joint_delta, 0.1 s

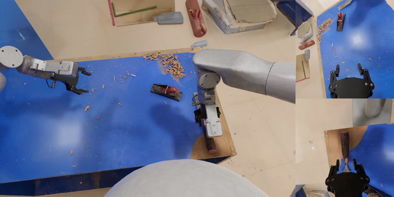R joints 117 33 -136 -94 18 -41 76, 349 -223 81, -27 -21 -94, 2 98 -22, 45. L joints -98 50 109 -63 -45 -19 -68, 525 226 153, 12 -64 -76, -93 20 -32, 60. Camera 108 29 779, 46 -5 -89, -10 -100 0

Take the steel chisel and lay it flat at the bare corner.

R522492504509525490520501 L500500500500500500500501
